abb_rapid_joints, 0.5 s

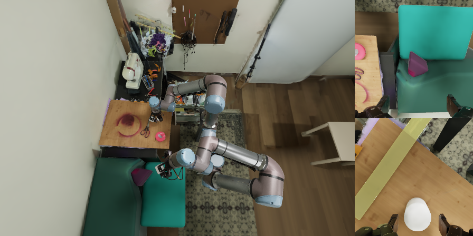R joints 79 -84 123 -128 -90 -46, 466 -169 82, 0 0 -100, -57 82 0, 64. L joints 73 -125 112 -101 -80 -15, 374 281 404, 44 4 -90, -3 100 3, 87. Camera 284 394 1450, 1 -38 -93, -100 -2 0
T_ROB_R: MoveAbsJ [78.5,-83.9,122.7,-128.2,-90.4,-45.7], vmax, fine, tool0;
T_ROB_R: g_MoveTo 64.0;
T_ROB_L: MoveAbsJ [73.1,-125.2,112.5,-101.2,-80.4,-15.5], vmax, fine, tool0;
T_ROB_L: g_MoveTo 87.2;

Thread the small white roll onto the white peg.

T_ROB_R: MoveAbsJ [78.5,-82.4,123.6,-130.6,-90.4,-45.8], vmax, fine, tool0;
T_ROB_R: g_MoveTo 63.7;
T_ROB_L: g_MoveTo 87.6;
